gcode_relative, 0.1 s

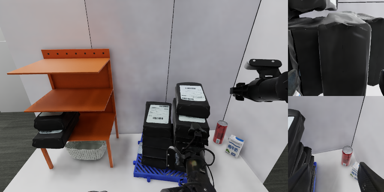R 359 -381 460, 86 -17 -48, -19 -98 1, 55. L 325 -209 298, 97 -23 -2, 2 -3 100, 99. Camera -90 -22 683, 89 -2 -45, -3 -100 -1

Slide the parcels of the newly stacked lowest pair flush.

T1 G91 G1 X0.0 Y0.0 Z0.0 A0.0 B0.0 C0.0 S54.9
T2 G91 G1 X-2.7 Y0.6 Z0.2 A0.0 B0.0 C0.0 S100.0
